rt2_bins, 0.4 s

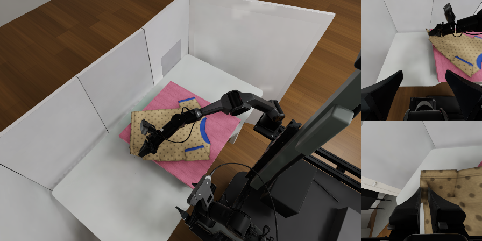R 390 261 169, 26 86 -43, 63 -49 -60, 12. L 99 306 260, 78 2 -63, 1 -100 -2, 100. Camera 10 463 1116, 31 -41 -86, -80 -60 0

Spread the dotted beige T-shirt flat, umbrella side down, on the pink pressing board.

0 126 130 125 129 130 129 255 128 128 128 128 128 128 0
